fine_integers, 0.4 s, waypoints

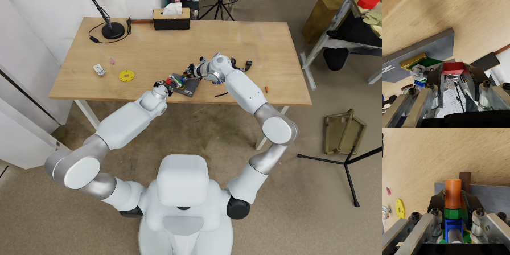R 646 6 45, 50 52 -69, -27 -66 -70, 20. L 567 97 63, 82 -10 -56, 36 85 38, 25. Camera -131 -18 877, 48 -1 -88, 0 -100 1
64570,575,4538,-23171,5892,-5038,1978,56656,9721,6311,6330,20748,2056,2533

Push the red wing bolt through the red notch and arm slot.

64570,575,4538,-23160,5889,-5028,780,56788,9658,6291,6087,20881,1545,1404
